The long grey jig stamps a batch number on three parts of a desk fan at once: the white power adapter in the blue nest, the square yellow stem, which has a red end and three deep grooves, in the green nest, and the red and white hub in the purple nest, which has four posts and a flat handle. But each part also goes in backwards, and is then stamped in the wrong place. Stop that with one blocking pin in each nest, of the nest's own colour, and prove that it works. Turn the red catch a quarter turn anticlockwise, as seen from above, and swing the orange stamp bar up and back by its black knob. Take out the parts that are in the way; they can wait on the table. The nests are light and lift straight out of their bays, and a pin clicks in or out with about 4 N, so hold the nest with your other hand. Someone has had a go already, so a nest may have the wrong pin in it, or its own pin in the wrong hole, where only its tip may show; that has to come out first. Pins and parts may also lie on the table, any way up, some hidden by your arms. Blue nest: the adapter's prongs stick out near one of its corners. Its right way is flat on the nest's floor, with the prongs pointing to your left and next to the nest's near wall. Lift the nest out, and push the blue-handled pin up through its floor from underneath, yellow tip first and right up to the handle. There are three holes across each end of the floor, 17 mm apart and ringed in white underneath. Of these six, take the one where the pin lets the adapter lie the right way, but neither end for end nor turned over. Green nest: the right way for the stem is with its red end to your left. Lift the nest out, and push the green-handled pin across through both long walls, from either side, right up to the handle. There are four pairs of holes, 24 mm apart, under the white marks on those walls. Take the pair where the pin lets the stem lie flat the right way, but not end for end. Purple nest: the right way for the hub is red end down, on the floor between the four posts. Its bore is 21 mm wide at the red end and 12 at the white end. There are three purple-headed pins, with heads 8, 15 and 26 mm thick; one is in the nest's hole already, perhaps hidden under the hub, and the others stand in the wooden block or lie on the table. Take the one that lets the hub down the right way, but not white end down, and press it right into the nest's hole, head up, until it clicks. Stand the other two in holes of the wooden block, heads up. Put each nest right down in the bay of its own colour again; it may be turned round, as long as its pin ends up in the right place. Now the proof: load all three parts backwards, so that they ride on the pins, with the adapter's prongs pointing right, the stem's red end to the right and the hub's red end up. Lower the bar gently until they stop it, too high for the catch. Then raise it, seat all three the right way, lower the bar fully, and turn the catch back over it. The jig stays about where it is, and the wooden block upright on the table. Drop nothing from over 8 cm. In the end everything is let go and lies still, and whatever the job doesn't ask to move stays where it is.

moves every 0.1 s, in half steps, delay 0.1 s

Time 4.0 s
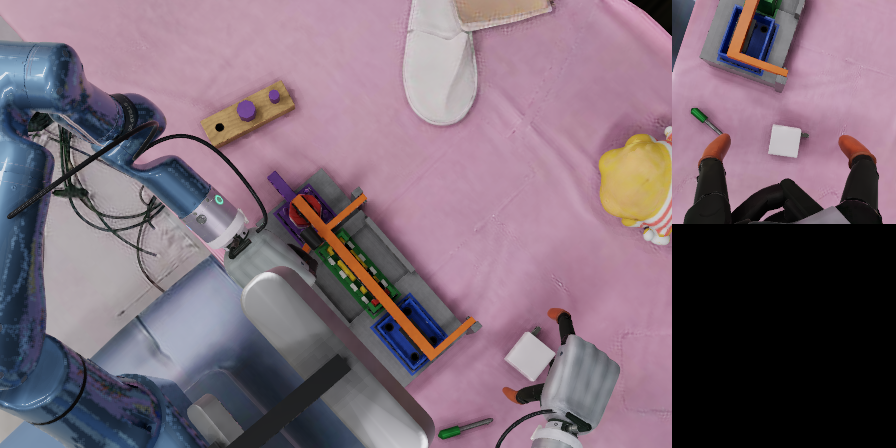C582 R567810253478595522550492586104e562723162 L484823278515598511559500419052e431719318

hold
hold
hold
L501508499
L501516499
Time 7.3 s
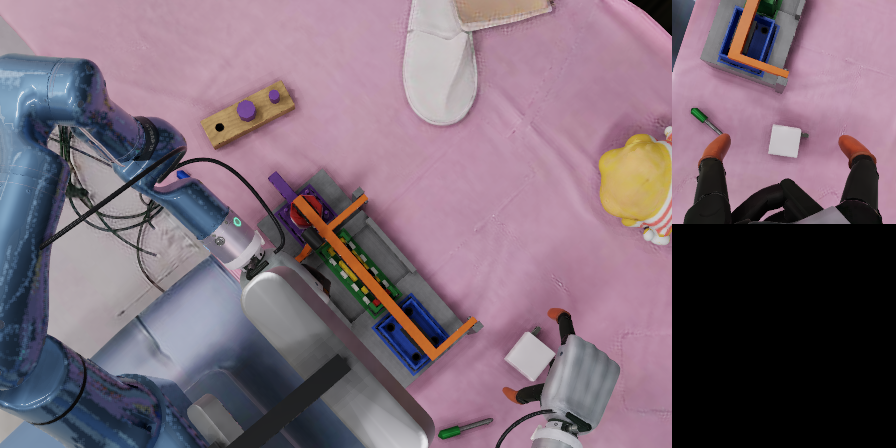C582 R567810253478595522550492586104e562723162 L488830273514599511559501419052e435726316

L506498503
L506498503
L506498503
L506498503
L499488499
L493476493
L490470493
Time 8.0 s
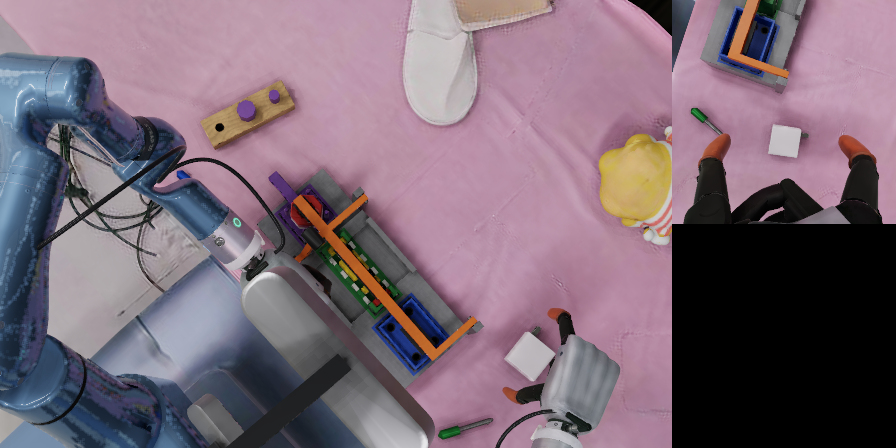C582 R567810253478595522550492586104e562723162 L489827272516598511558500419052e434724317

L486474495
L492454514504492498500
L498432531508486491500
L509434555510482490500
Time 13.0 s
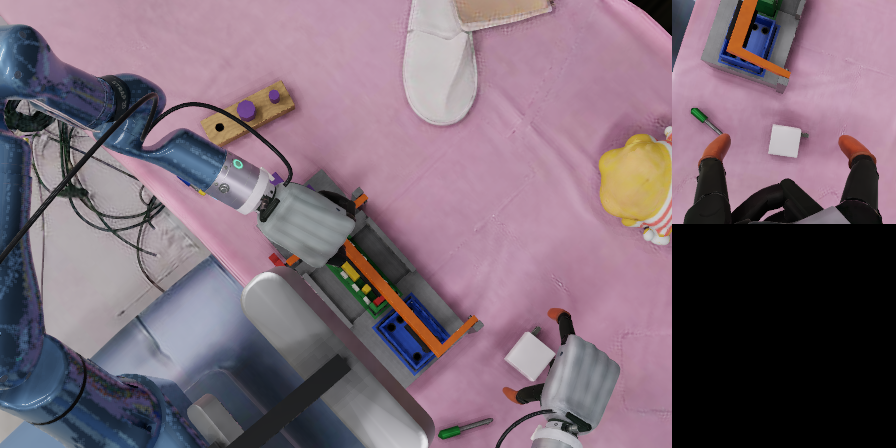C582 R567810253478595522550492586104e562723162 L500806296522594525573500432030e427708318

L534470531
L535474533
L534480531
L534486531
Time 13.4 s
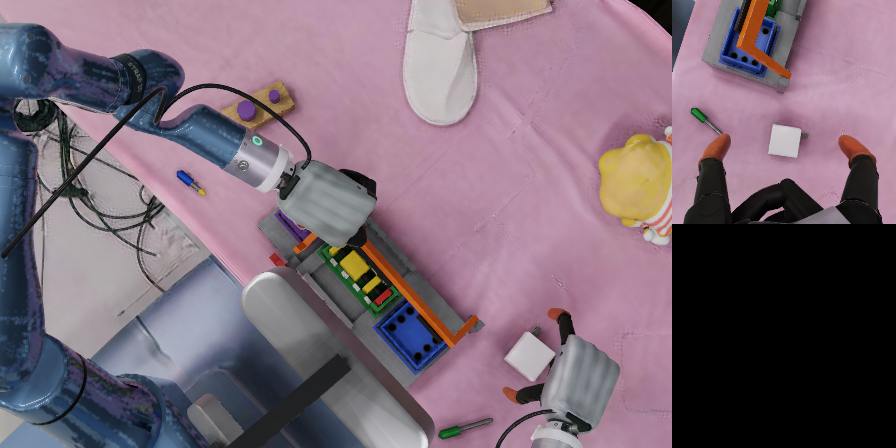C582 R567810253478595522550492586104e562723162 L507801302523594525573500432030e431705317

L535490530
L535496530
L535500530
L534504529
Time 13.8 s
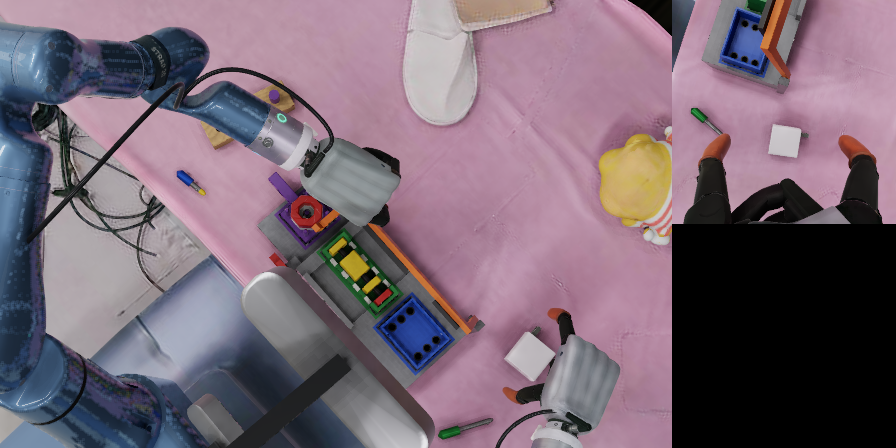C582 R567810253478595522550492586104e562723162 L514800308523594525574500432030e436706316

L532508527
L529512524
L525512520
L519510515
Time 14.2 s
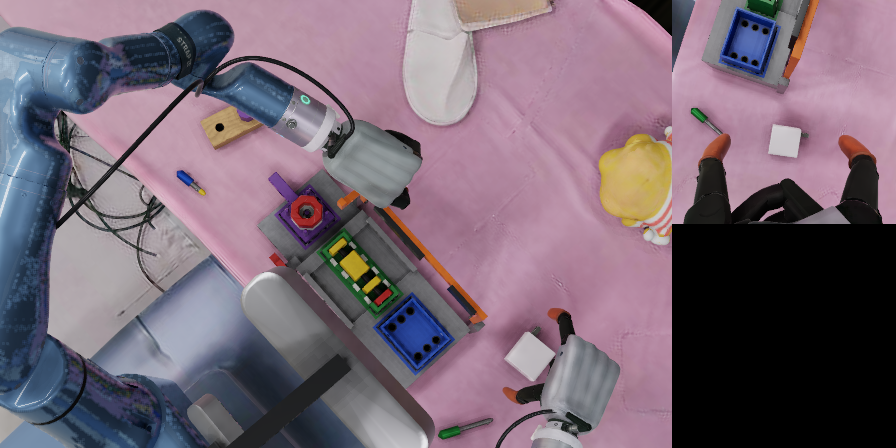C582 R567810253478595522550492586104e562723162 L520802314523594525574500432030e441710315

L510506510
L507506507
L509508508
L509508508
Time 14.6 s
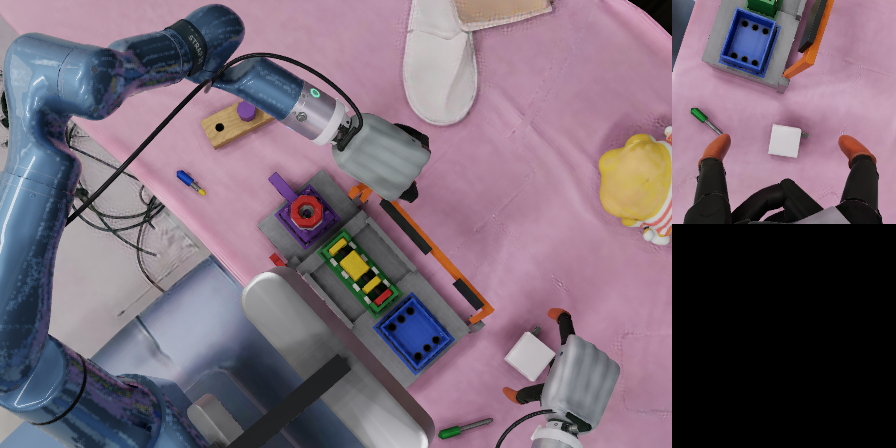C582 R567810253478595522550492586104e562723162 L522803316523594525574500432030e443713315

L510508507
L510508507
L509508508
L504504504
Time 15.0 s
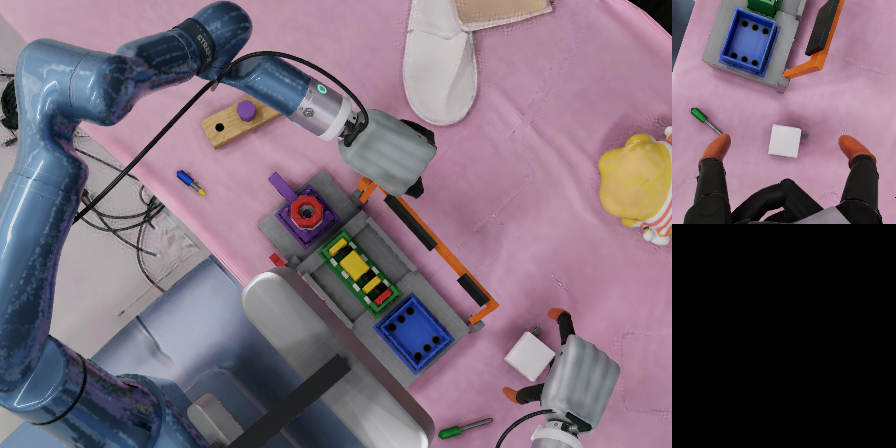C582 R567810253478595522550492586104e562723162 L524805317523594525574500432030e445716315

hold
L500500500500502500526
L500500500500502500526
L500500500501502499521
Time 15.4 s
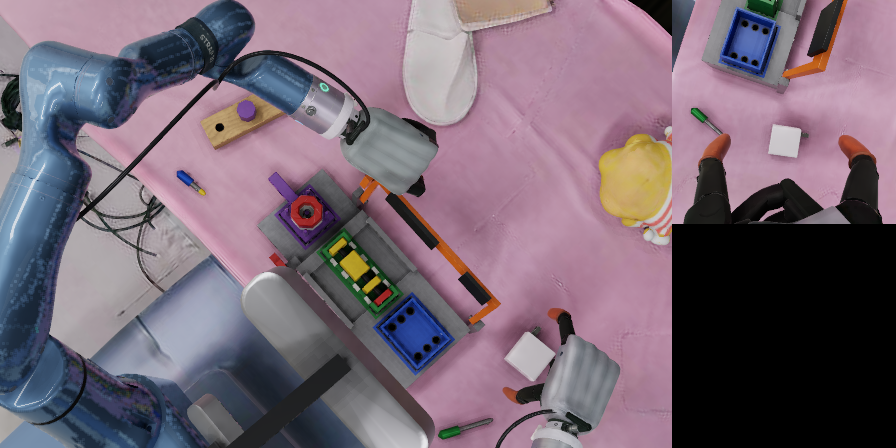C582 R567810253478595522550492586104e562723162 L525805318524594525574500432041e445717314

L500500497500502500506
L498502496
hold
hold
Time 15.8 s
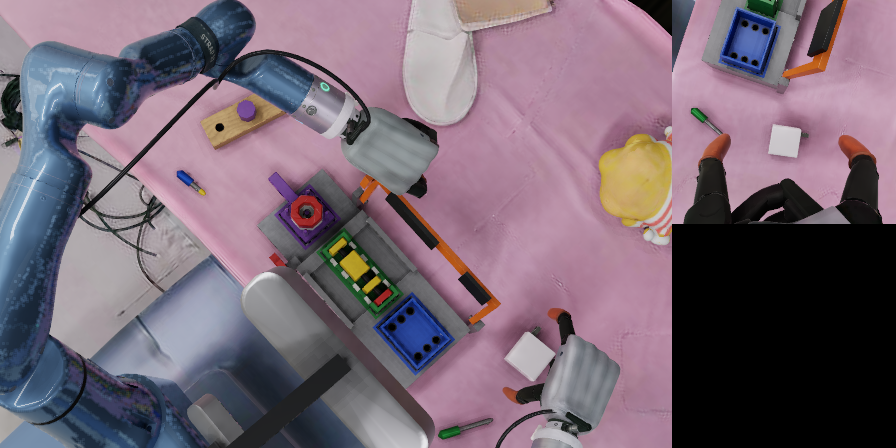C582 R567810253478595522550492586104e562723162 L525805317524594525573500432044e445717314

hold
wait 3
R477480495502502504475 L500496500
R456460492502504510475 L499494499
R459462491502504510491 L499494499
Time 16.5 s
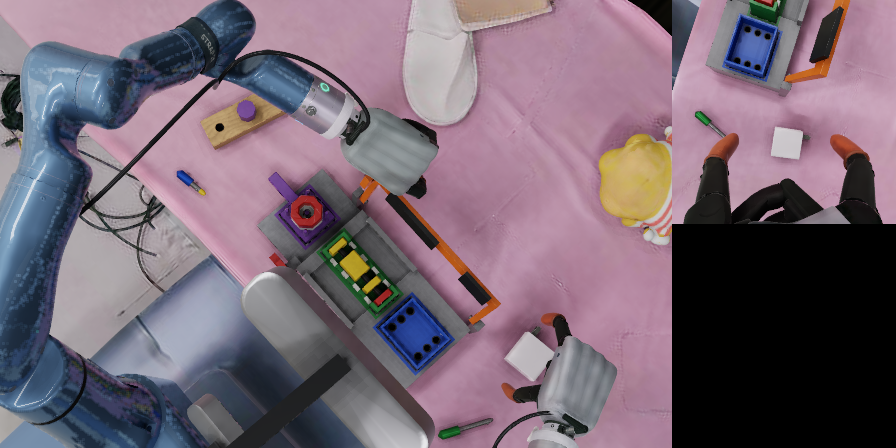C582 R563807252475594522551493585080e562722161 L524805317524594525573499431044e444715315

R450482495502504507500 L493470499497490497479
R435498497503506508500 L484444496493478496479
R429506497503504511500 L484438499491476495492
R435518502503504511500 L473448502491476495500
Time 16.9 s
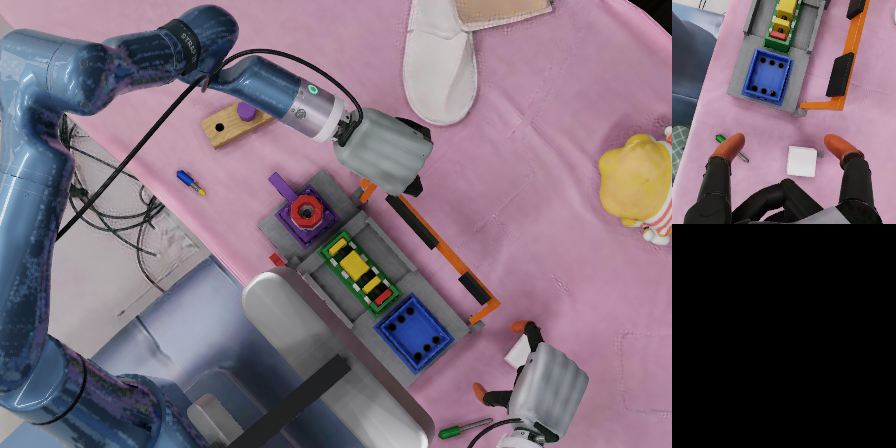C582 R552804251472593525554494584080e561724162 L522797316524594524579495439029e438708316

R435528508502506510500 L460450501490474496500
R435530511502504510500 L460456501490476496500
R443536517503504511500 L456462503491476495500
R450548521503504511500 L446468502490474496500
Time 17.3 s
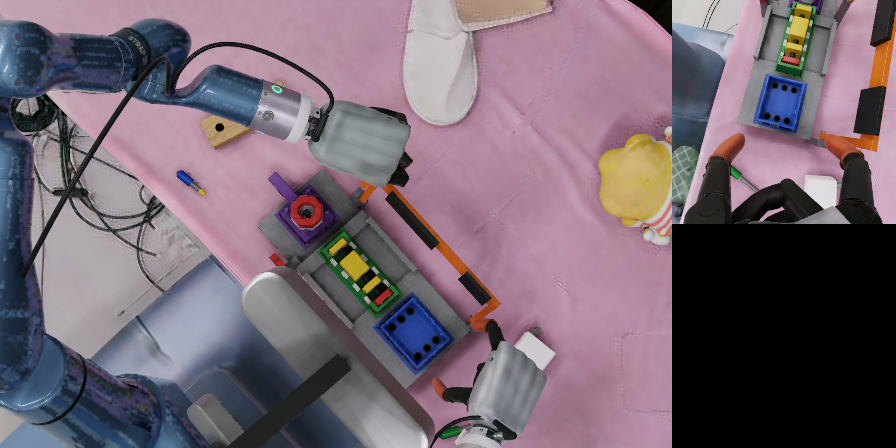C582 R541810253467590527557496582080e560735165 L514788315524595522588489454029e427699316

R457548520502504510500 L446474502490476496500
R464554521502504510500 L443482502490476496500
R471562522502506510500 L436486504489474495500
R475560518500504508500 L441490505490476496500
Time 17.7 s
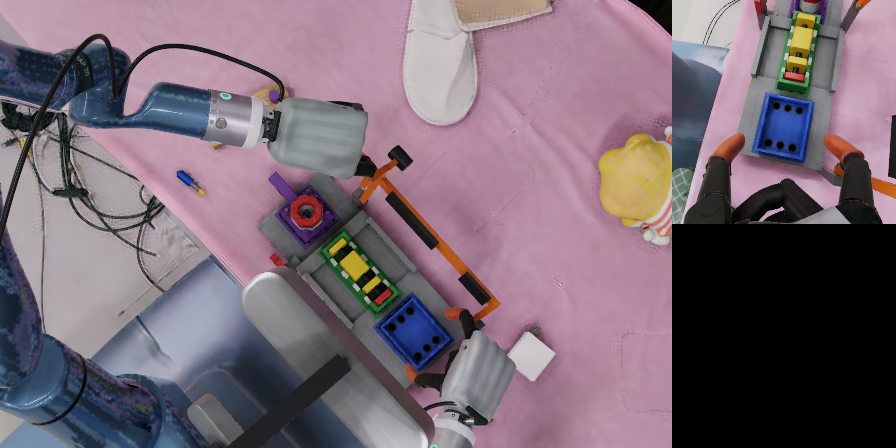C582 R534821258462588530561499580079e556746169 L501784315523595519594484470029e415696314

R483532509 L439498503491478495500
R493510502 L434506501490476493500
L438510502490476496500
L439516503490476496500
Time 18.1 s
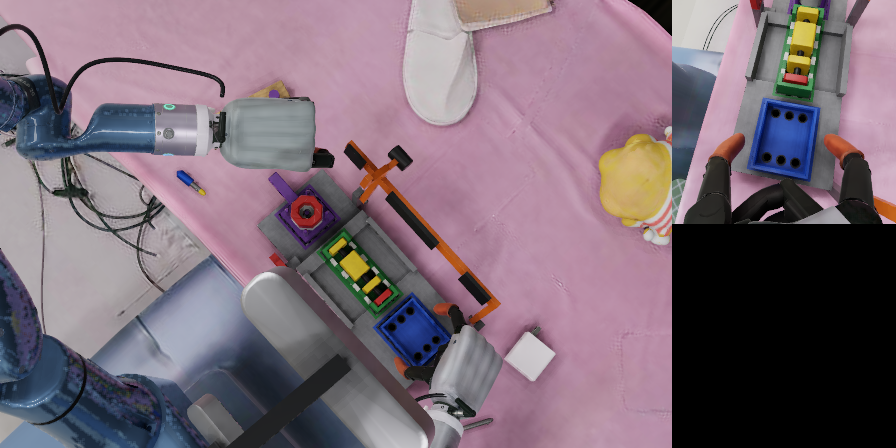C582 R532825259461587530561500579079e554751170 L489785315523596517597479487029e405697313

L436520504489476495500
L439526501490478496500
L445528500491478495500
L442534501489476495500
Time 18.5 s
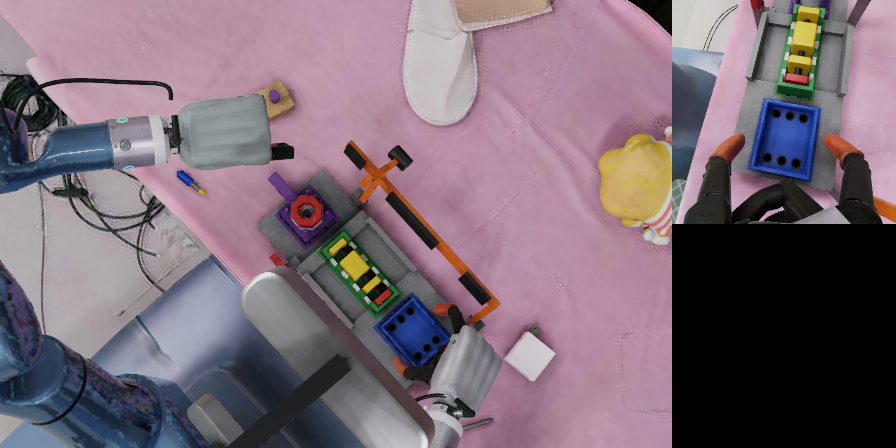C582 R532825259461587530561500579079e554751170 L476790316524596515597475504029e397703311

L445534500490478496500
L448538500491478495500
L446544502491476495500
L449546502491476497500
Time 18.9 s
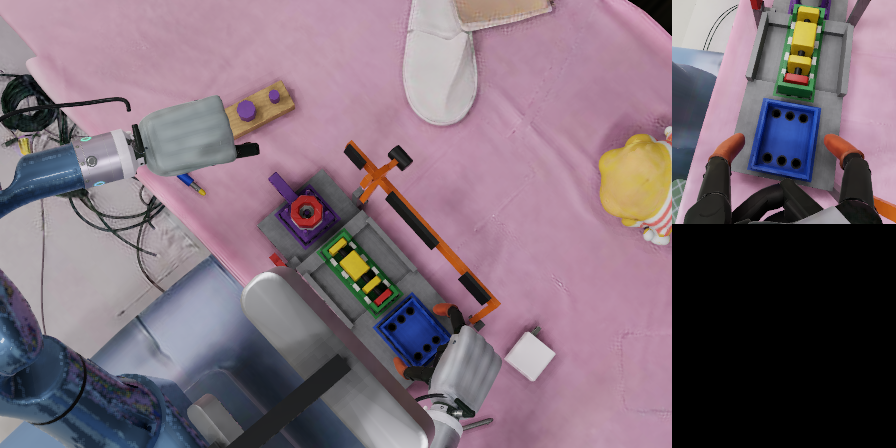C582 R532825259461587530561500579079e554751170 L465798317525596512594472522029e390713309

L455546502490478496500
L456552503490476493500
L456552503491478495500
L460554501490476496500
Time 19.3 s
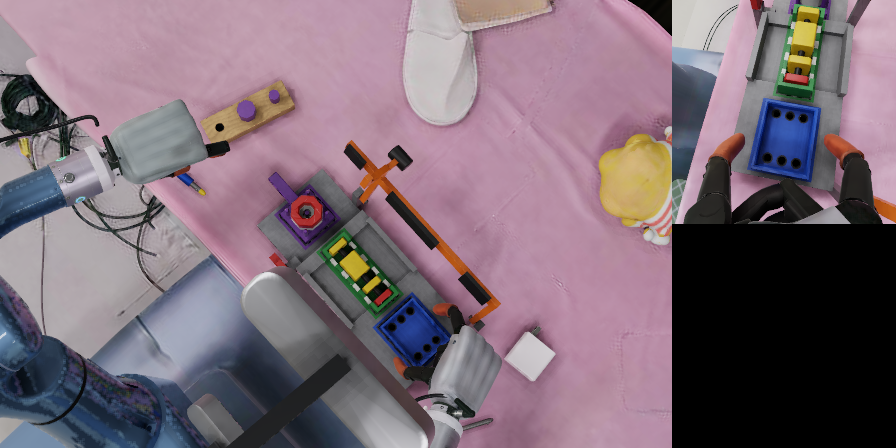C582 R532825259461587530561500579079e554751170 L456808317527596510588471538029e384724304

L463558504490476496500
L469554501491478495500
L475556504493476496500
L479560502491476495500
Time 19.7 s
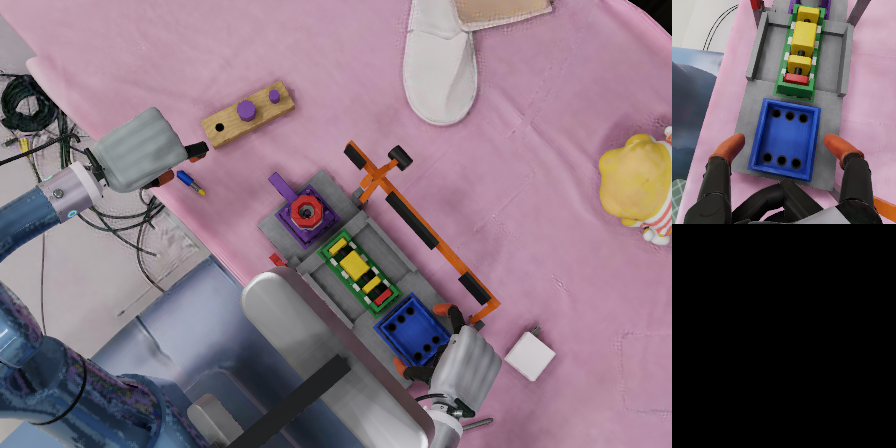C582 R532825259461587530561500579079e554751170 L449820318528596509579472554029e381735298

L482554502491480495500
L489532503496488499500
L496526504497488497500
L499528504497488497500
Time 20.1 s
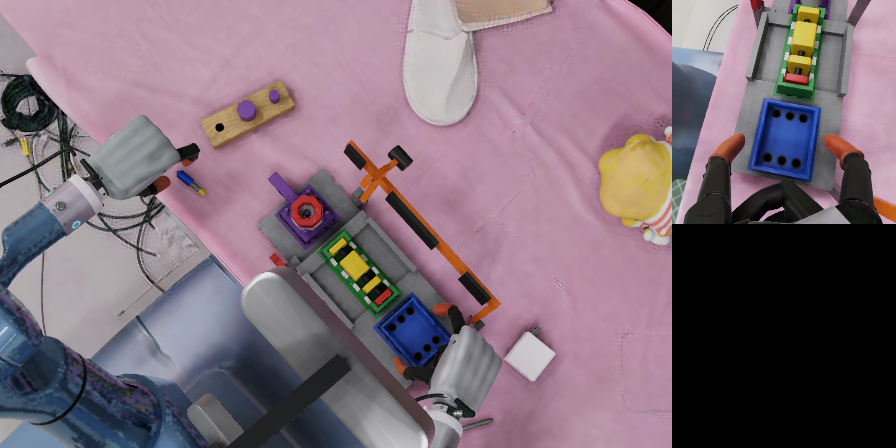C582 R532825259461587530561500579079e554751170 L446829318530595508572472563029e381744294

L499528501496488499500
L497522503496490499500
L499520501497494497500
L499516501499494499500
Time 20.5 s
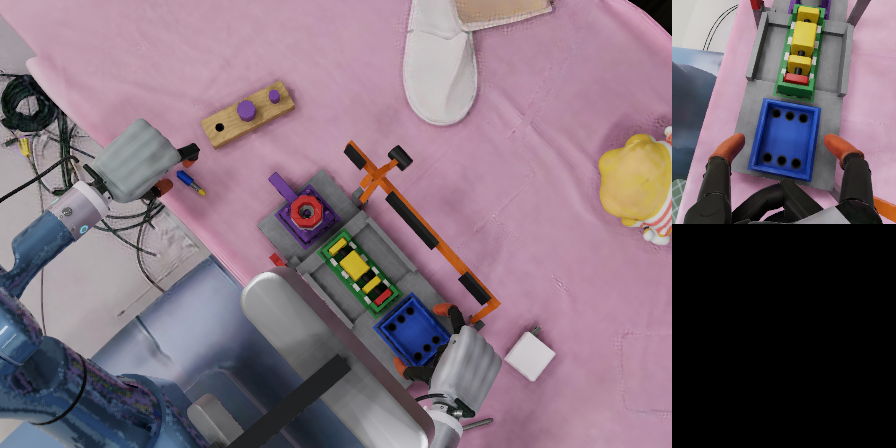C582 R532825259461587530561500579079e554751170 L446834318530595507568473569029e382749291

L499512501
L500510503499496499500
L499512504499494499500
L499512501497494500500
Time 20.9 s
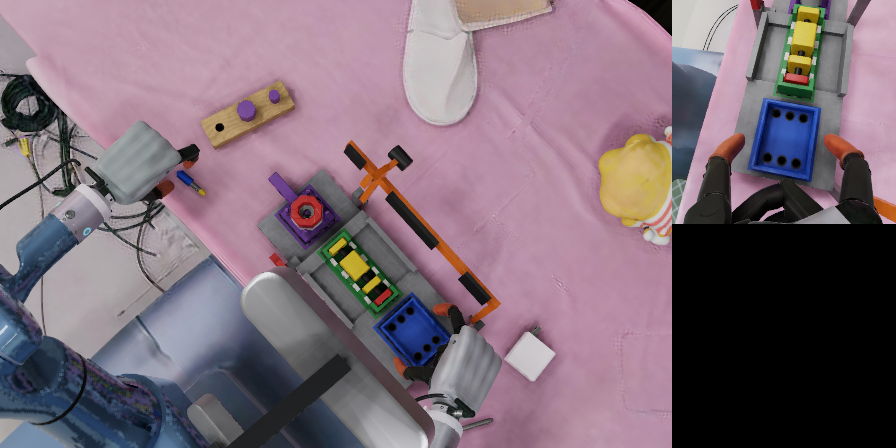C582 R532825259461587530561500579079e554751170 L446836318531595508565473571029e383751289

L499508501
hold
hold
hold
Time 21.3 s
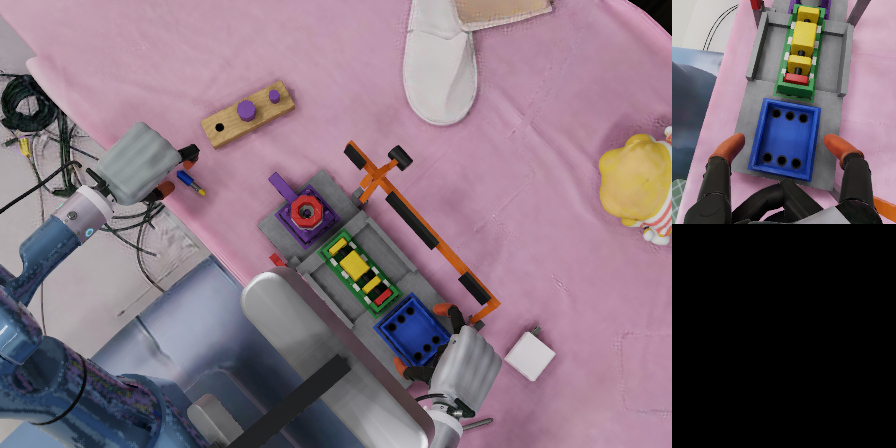C582 R532825259461587530561500579079e554751170 L446837318530595507564474572029e383752289

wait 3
L501506501
L503512500
L503512500
L504510501500498500500
L504512501
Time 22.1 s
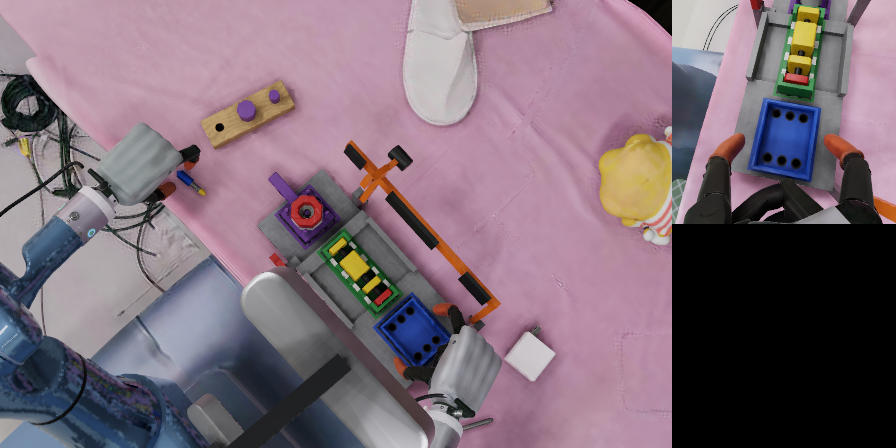C582 R532825259461587530561500579079e554751170 L446839319530595507564474573029e384754288

L504510501
L501506501
L501504501
L500504500
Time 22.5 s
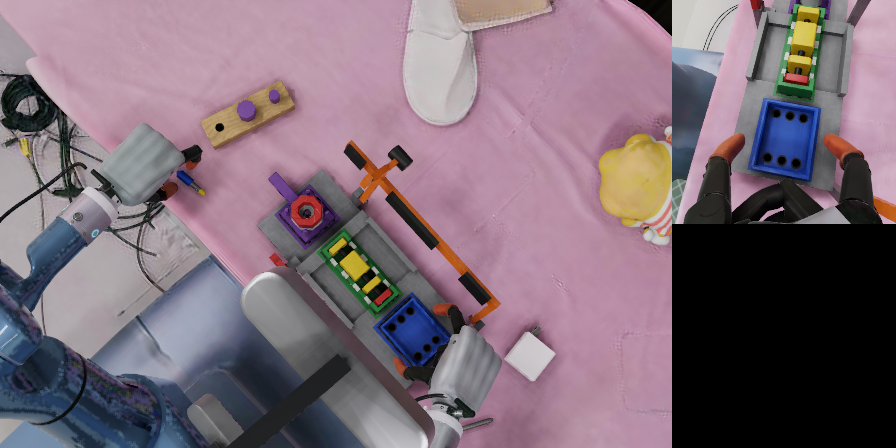C582 R532825259461587530561500579079e554751170 L446841319530595507563474573029e385755287

L501504499
L501504499
L501504499
L500500500
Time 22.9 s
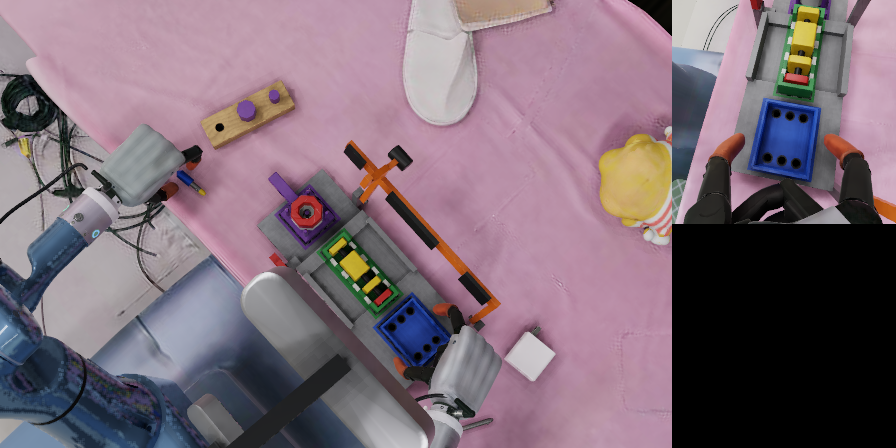C582 R532825259461587530561500579079e554751170 L447842319530595508563474573029e385756287

hold
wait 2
R497510503
R496518504
R496516502
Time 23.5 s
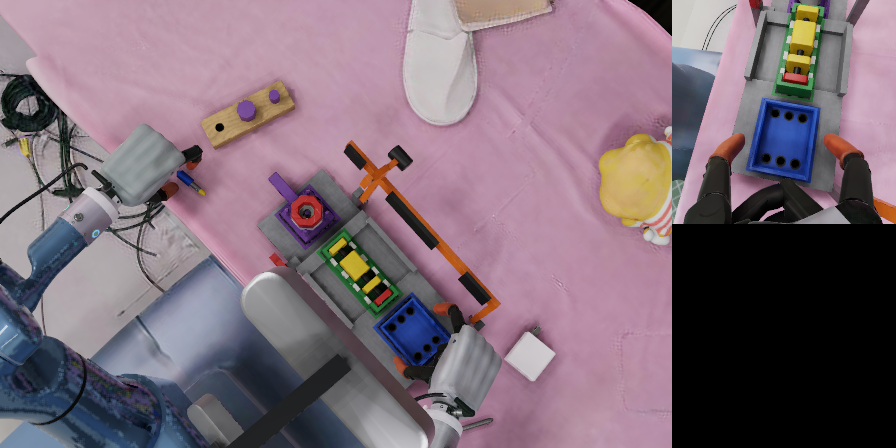C582 R532827260461587531561500579079e553752171 L447842319530595507563474573029e385756287

R496514502
R497514503
R497514503500498500500
R497512503
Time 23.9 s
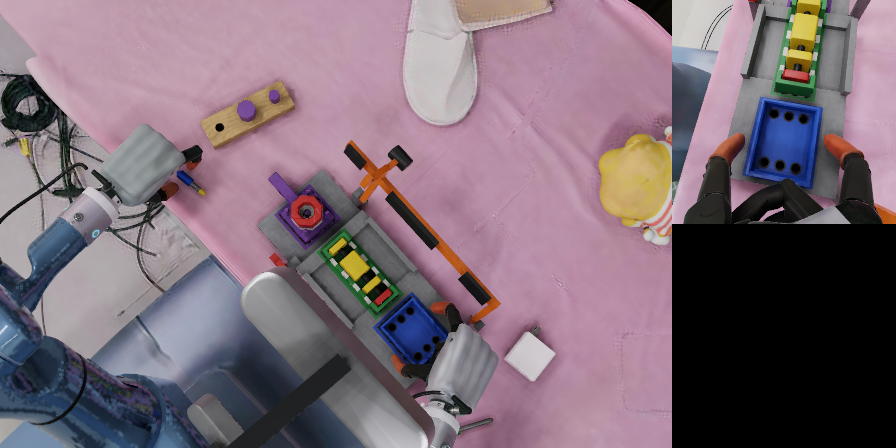C582 R532829260461587531561500579079e552754171 L447842319530595507563474573029e385756287

R497508500
R497504500500498500491 L503504500500500500490
R497502500500498500491 L503510500500500500490
L503508500
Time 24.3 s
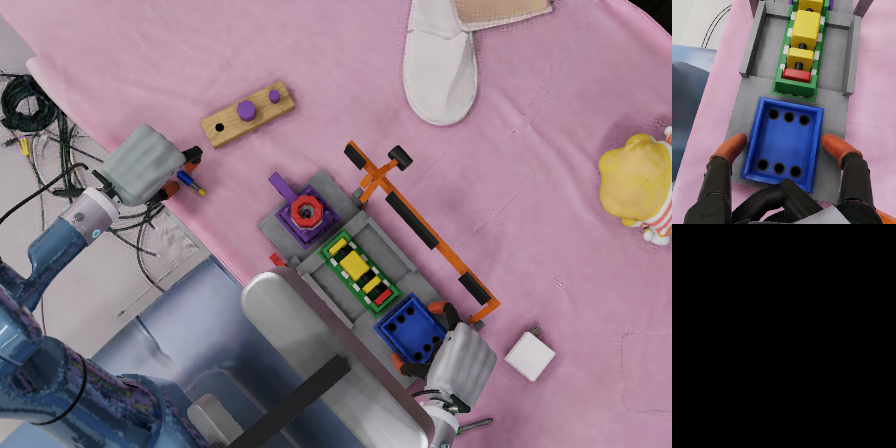C582 R531831260461587530560499580071e552754172 L447842319530595507564474573019e385756287

R500500500500500500460 L503504500501500499483
R500500500500500500460 L501504499500500500483
R500500500500500500460 L501500499500500500492
R500500500500500500460 L500500500500500500492
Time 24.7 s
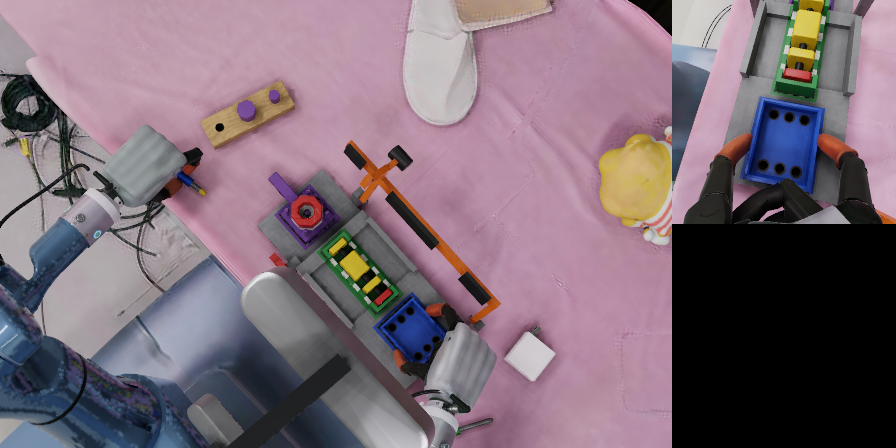C582 R531831260461587530560499580063e552755172 L447843319530595508564474573013e386757287

R500500500500500500460 L500500500500500500492
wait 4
R500498500500506500490 L500486500
R500494500500512500490 L500472500
R500484500501510501490 L517460491487500491492
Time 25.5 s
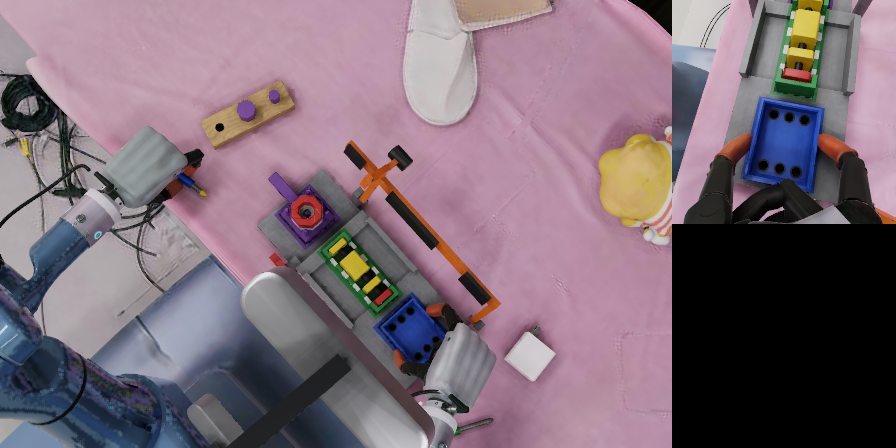C582 R531830260462587531563499578063e552755172 L447841318530595507564474572013e385754288

R501476501 L536454479474502484492
R504472504 L549458471474504484492
R503476503 L553466470477502484492
R501480501 L544476473481502488492
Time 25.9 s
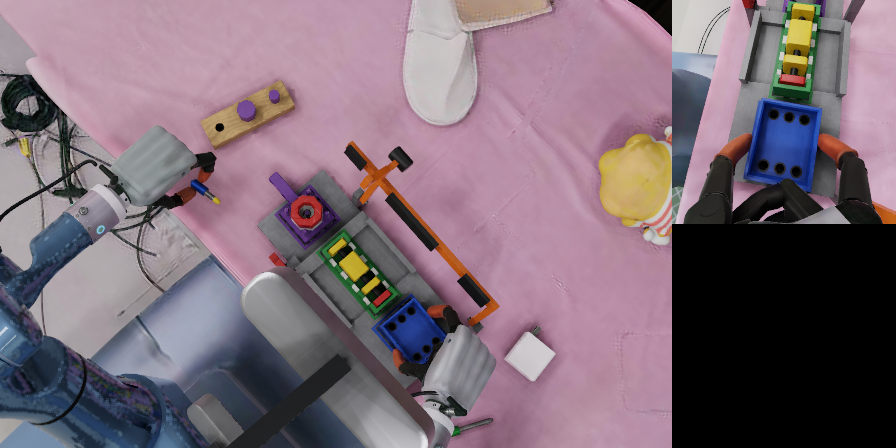C582 R531826260462587532564500577063e552754171 L456833312541590489562481576013e384749293

R501456501506498508490 L546476474483502489492
R500434503509496517490 L551474471480502487492
R504426501511496518490 L553474470480502487492
R503428500511496518490 L550478470481502488492
